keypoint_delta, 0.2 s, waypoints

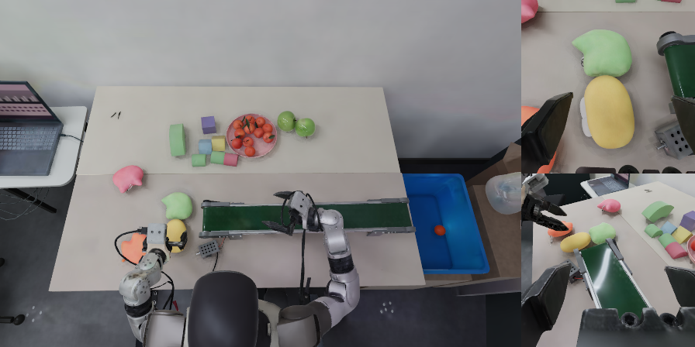R 46 850 265, -90 34 28, 34 12 93, 85. L -256 946 224, 8 66 75, 100 -4 -7, 85. Camera 1066, 2 91 41, 100 -2 0

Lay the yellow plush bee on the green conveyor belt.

L507509500491510496490509487
